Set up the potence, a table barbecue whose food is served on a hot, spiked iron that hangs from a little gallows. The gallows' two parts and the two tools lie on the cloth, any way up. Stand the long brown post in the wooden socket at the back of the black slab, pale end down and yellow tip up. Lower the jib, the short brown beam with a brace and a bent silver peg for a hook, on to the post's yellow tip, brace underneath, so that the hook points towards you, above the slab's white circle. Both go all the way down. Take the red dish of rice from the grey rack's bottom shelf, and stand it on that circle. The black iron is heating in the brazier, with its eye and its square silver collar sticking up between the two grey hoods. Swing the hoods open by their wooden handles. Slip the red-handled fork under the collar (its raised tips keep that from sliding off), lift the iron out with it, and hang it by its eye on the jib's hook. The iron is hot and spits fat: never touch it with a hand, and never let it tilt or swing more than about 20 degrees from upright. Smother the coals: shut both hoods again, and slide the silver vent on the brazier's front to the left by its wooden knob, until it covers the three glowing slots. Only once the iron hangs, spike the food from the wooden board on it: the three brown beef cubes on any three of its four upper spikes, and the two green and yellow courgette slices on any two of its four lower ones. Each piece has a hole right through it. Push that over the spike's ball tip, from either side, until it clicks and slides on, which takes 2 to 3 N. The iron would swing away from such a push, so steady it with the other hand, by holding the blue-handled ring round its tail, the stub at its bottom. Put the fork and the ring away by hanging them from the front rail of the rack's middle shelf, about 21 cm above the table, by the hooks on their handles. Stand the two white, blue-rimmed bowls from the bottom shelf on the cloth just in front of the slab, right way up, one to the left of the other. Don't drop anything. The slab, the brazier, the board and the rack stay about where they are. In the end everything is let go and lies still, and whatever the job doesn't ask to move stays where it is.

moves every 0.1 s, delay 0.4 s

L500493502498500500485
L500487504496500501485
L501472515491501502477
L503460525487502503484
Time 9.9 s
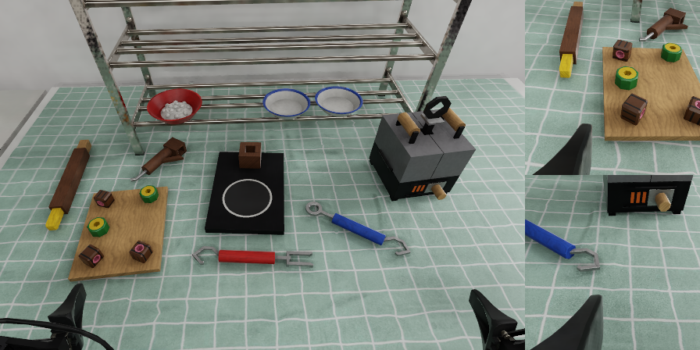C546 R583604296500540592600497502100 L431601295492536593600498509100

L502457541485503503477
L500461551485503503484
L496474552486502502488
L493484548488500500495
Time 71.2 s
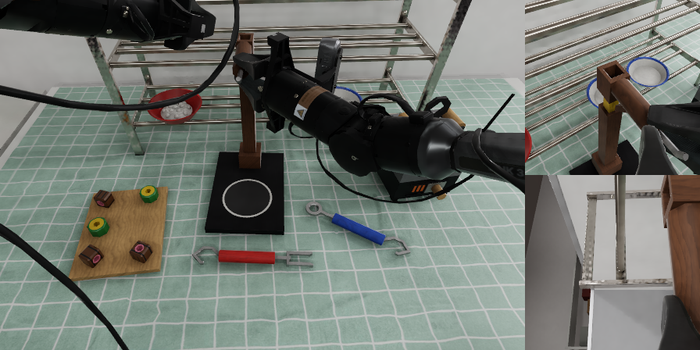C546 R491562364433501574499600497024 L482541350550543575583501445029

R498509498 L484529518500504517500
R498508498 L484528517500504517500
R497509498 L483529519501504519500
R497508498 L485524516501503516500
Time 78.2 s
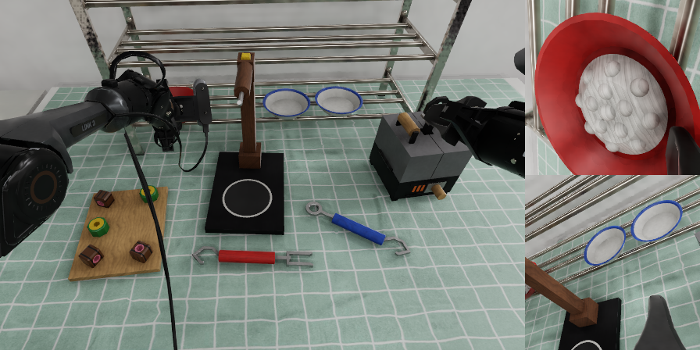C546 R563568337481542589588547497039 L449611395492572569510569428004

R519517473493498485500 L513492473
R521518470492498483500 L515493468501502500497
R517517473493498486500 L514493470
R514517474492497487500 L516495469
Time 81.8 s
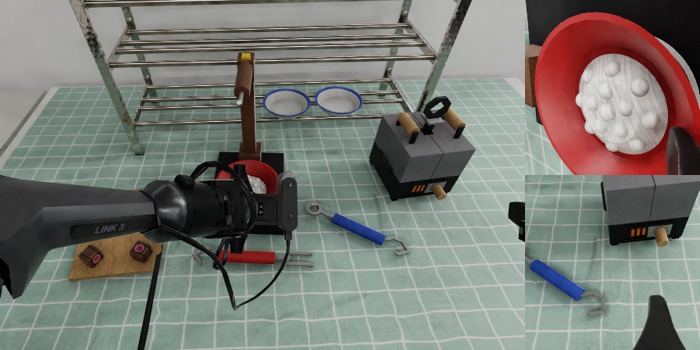C546 R582579310500561579600501500039 L489620344505577563497564423003

R498500508500499500492 L499502500499500499497
R496501515499499499492 L498505501
R493501528498498499495 L498507501498500499497
R491501538498497499500 L498508501
R492500540498497498500 L499508501
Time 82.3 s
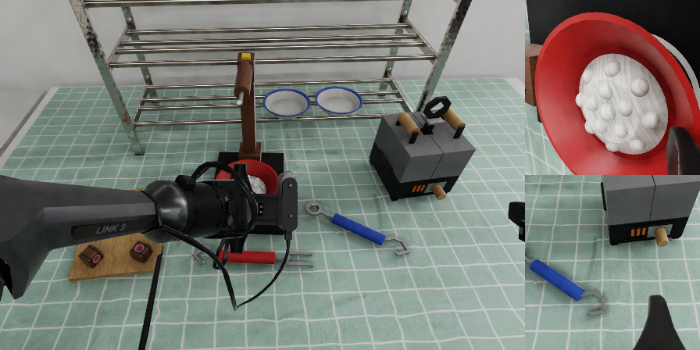C546 R582580311500562578600501500036 L489620344504577564497564423003

R491501541498497498500 L499507501498500500497
R490501542498497498500 L499507501
R490502543497496498500 L499507501
R493500531499497499500 L499505501
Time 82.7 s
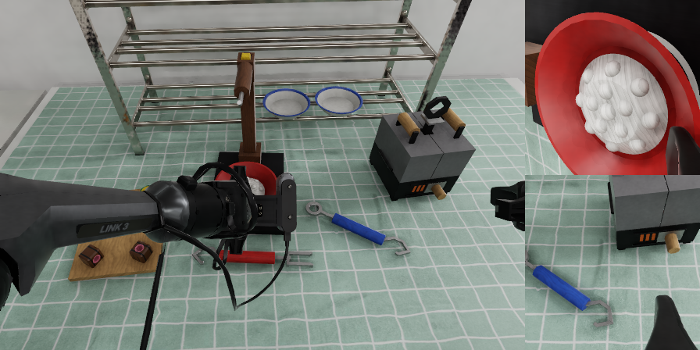C546 R579581321498566575600501502032 L489622344504578563497563422003

R492500531499497499500 L500503501
R491500535498497499500 L500502501
R490502541497497499500 L500503501
R493501529498497499500 L500502501
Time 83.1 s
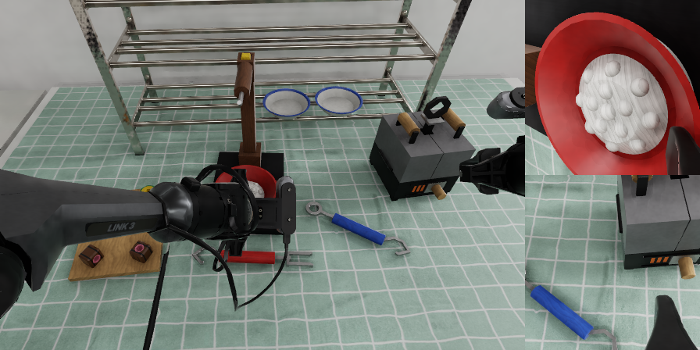C546 R576583334496571571600500505032 L488624344503579562496562421003

R492502528498497499500
R491503532497497499500
R490504536496497498500
R492504531496497498500
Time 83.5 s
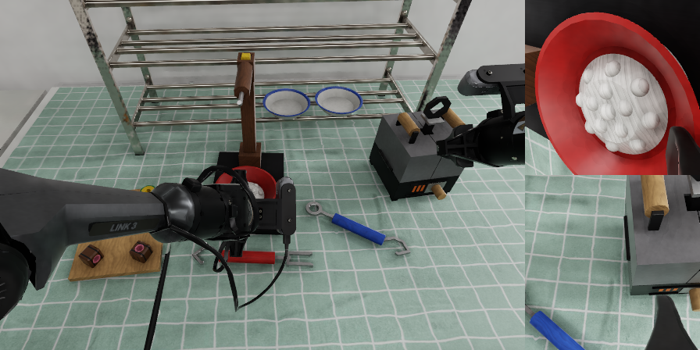C546 R573584346495573568600500508032 L488624344503579562496562421003

R493503524497497499500
R496501513498498499500 L499501499499500500514
R498500505 L499501499499500500511
L499501499500500501507
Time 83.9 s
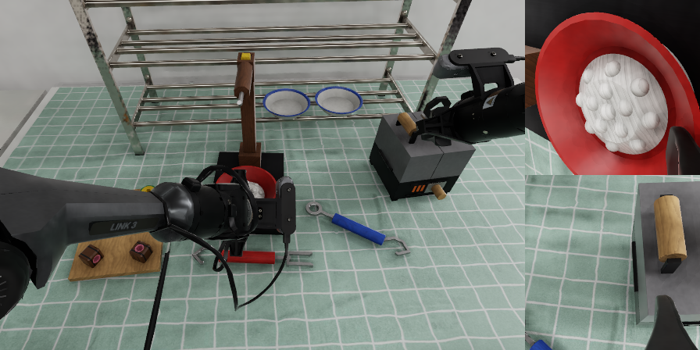C546 R570586357494576565599499510032 L489624344504579562497562422003

hold
hold
hold
L499498496
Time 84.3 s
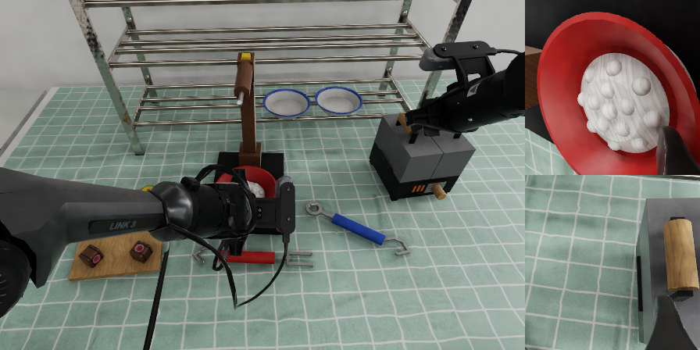C546 R569586360493577564599499511032 L488624345504579562496562422014

L500494493
L500490490500500500500
L500488490
L499488490
L499490491
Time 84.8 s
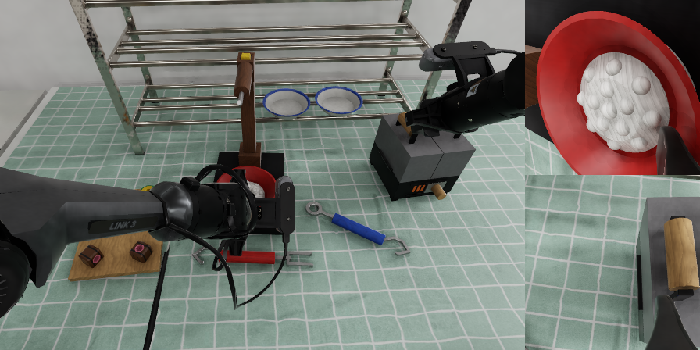C546 R569587360493577563599499512032 L488624344504579562497562421014

L499492492
L499492492
L499492492
L499493492
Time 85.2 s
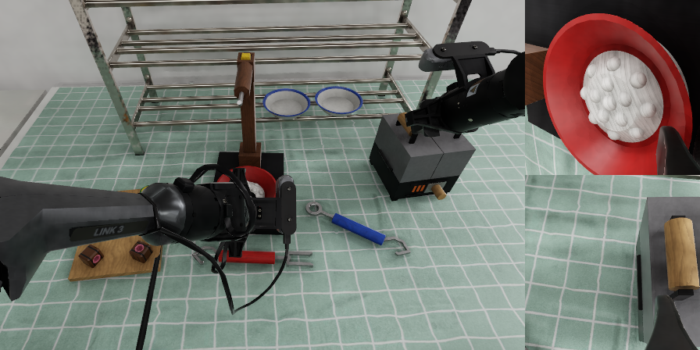C546 R569587360493577563599499512032 L489621342505578562497562422014

L499495494
L499497496
L499498497
L500498497
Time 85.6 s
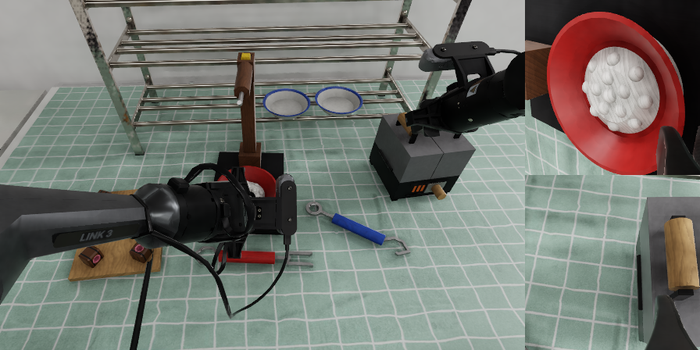C546 R569587360493577563599499512032 L489618340504578562497562422014

L500499497
L500499497
L500499498
hold
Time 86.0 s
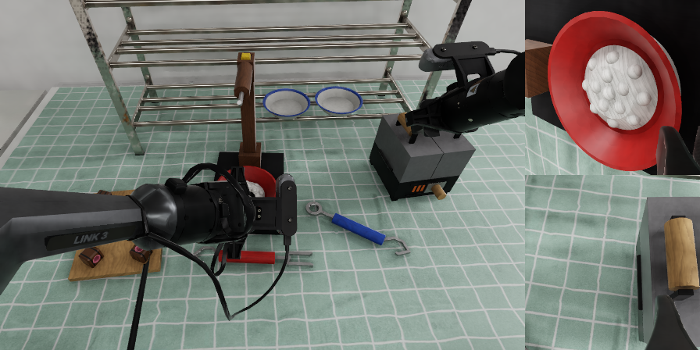C546 R569587360493577563599499512032 L488618340504578562497562422014

hold
hold
hold
R500502502 L495497501499498499500
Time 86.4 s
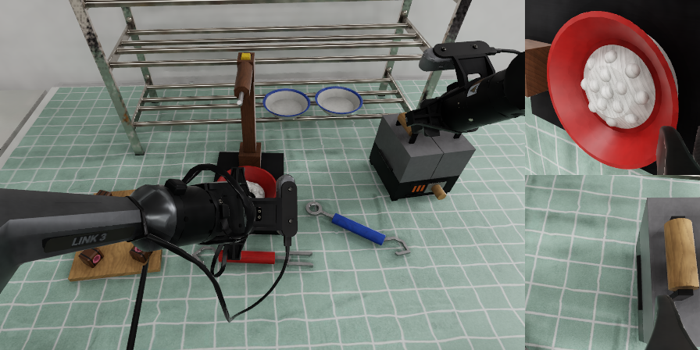C546 R569586360493577564599499512032 L488618339504578562497562422014

R499503504 L490494502499496497500
R498508509 L480487502500491494500
R498513513 L471481503500486492500
R498518516 L464477502500483490500
R497519517501500500500 L462476501500481488500
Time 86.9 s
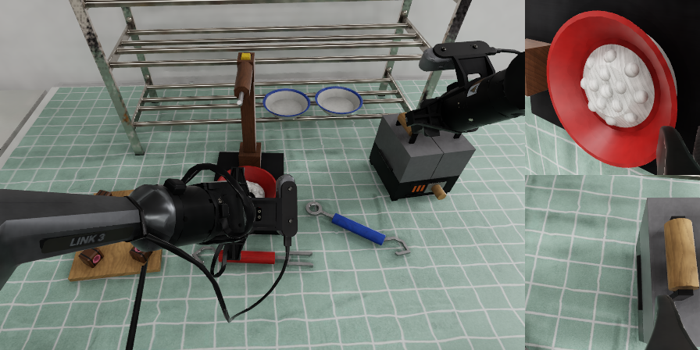C546 R569586360493577564599499512032 L488617339504579562498562421014

R498513514 L472484500500486491500
R498511512 L472485498500485490500
R499510511 L469483496500484489500
R499509509 L476486497500487491500
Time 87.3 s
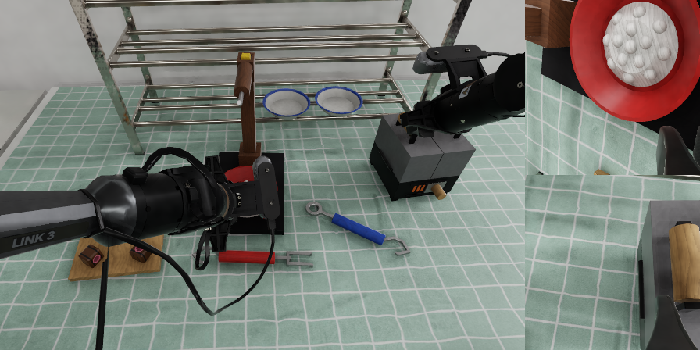C546 R569590364493577563599499512032 L478610339502578562516561423014

R499508507 L473485496500486490500
R500507506 L469483494501484488500
R500505506 L465481490501481486500
R500504505 L464480488501480485500
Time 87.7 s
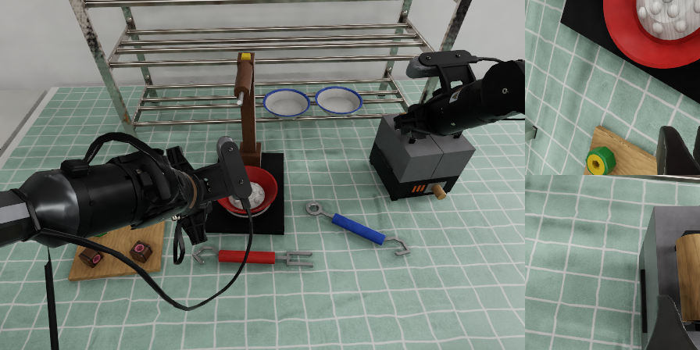C546 R568593366493577564599499512032 L469604337500578563534559427014

R500504504500500500495 L466481486502480485500
R500504503500500500495 L467482485502481484500
R498504503500500498495 L468483484503481484500
R496504502500500496495 L469483483503481484500
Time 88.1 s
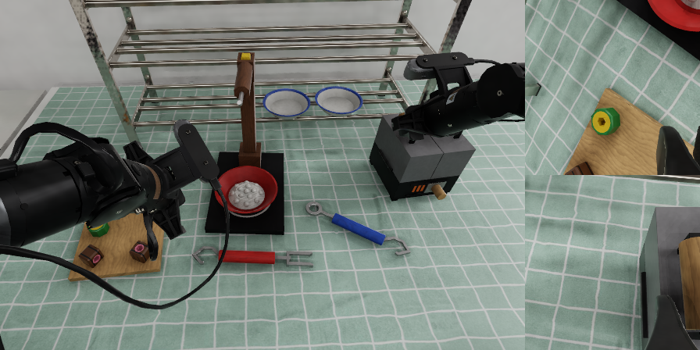C546 R568593367493577564599499512032 L460598334499577564554554435014

R490502500501500492495 L472484481503482484500
R485502498502500488495 L473485480504482483500
R480503497502500484495 L476486479504482483500
R479505496502501482500 L477487479505482483500
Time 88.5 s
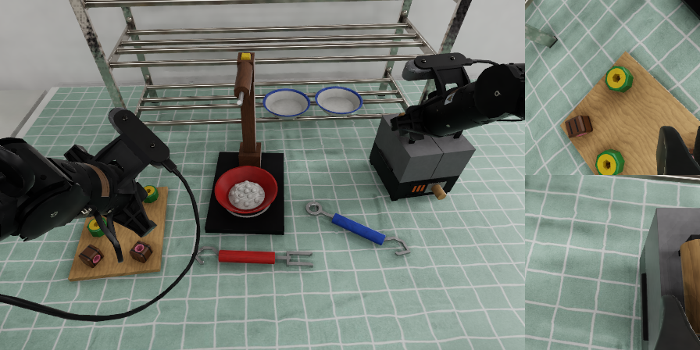C546 R568594367494577564599497513025 L449592328498575566574545450014

R478507496502501479500 L479488479505482483500
R478509496503502477500 L480489478506483483500
R480511496503502476500 L483490479506484483500
R484512497503502478500 L487491481506486485500
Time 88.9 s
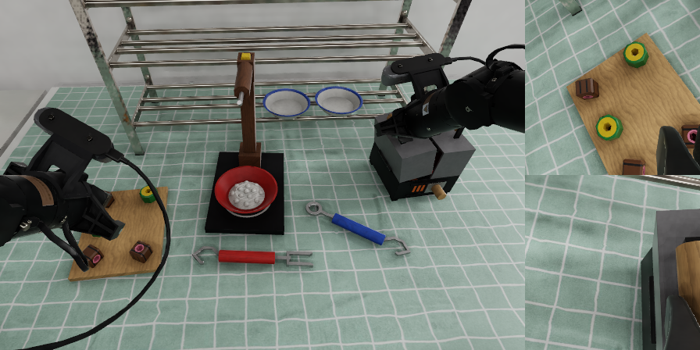C546 R562594367505575566597481513020 L442587321498573569589532468014

R490510498503502482500 L491493486505489488500
R493509499503502485500 L493494489504491490500
R495508499502502487500 L494495491504492491500
R496507499502502489500 L495496493504493493500
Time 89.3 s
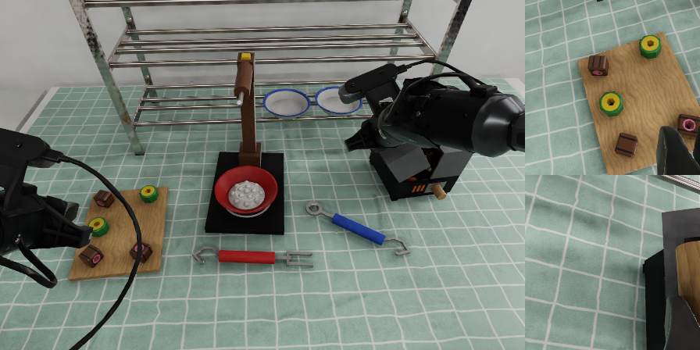C546 R553596366523569568590458512020 L437584313498568573598517487014

R497506500502501490500 L495497494504494494500
R498505500502501490500 L495497495503494494500
R498505500502501490500 L496496495503494494500
R498505500502501490500 L497496495503495494500
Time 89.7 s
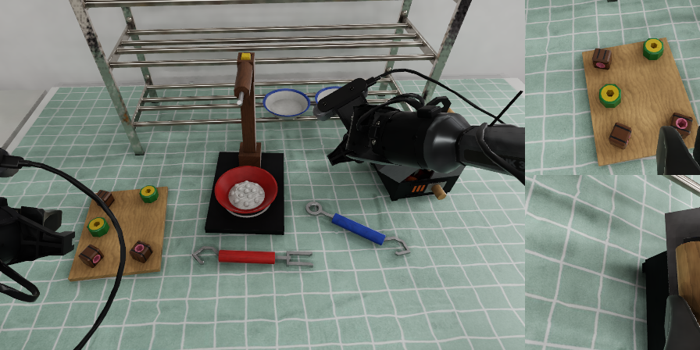C546 R549599365532564570583446511020 L435583309498565576600508495014

R499503500502501493500 L497497497503496496500
R501501500502501495500 L498498499502497497500
R503500501501501497500 L498498501
R503499501 L498498502
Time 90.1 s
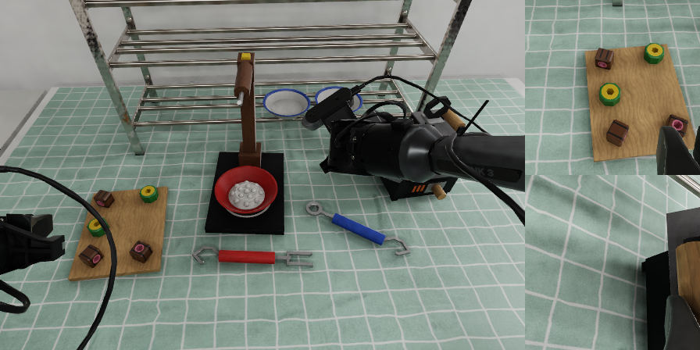C546 R547601365537560571578439511020 L435581307498562578600502501014

R503499501 L499498502
R503499501 L499498502
R503499501 L499498502
R502499500 L498498502
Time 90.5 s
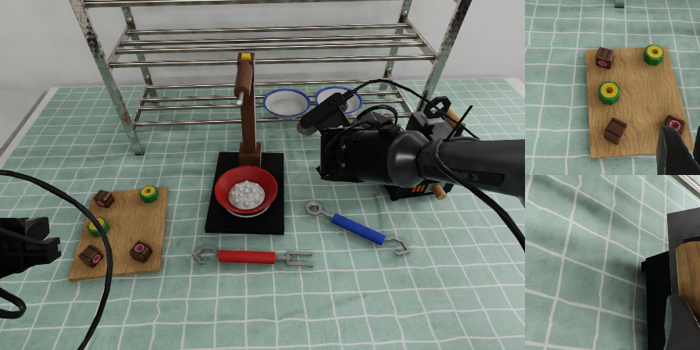C546 R547601365539559571577437510020 L434581306498562579600499503014

L499498502
L499499502
hold
hold
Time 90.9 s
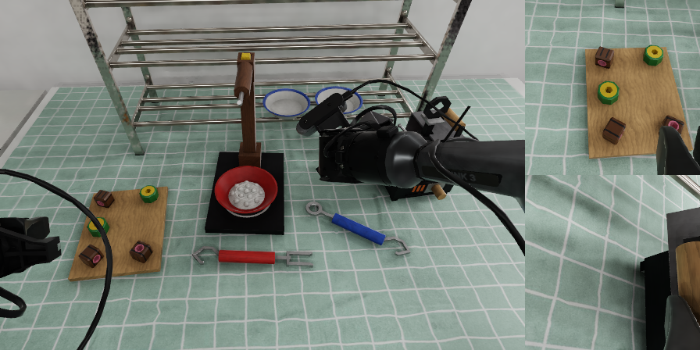C546 R547601365540558571576436510020 L434581306498562579600499504014

hold
hold
hold
R501499500501500500511
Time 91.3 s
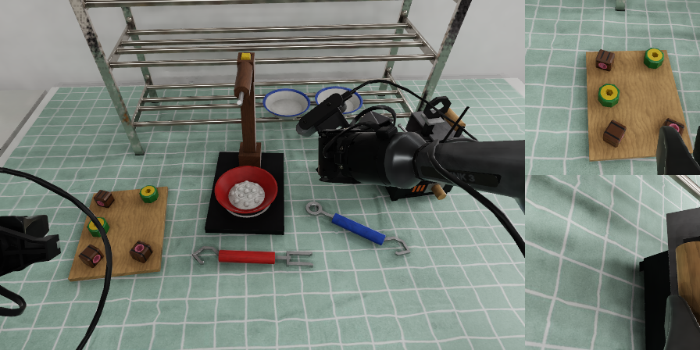C546 R547601365540558571576436510020 L434581307498561579600499504014

R501500500500500500511
R501500500500500500507
hold
hold
hold
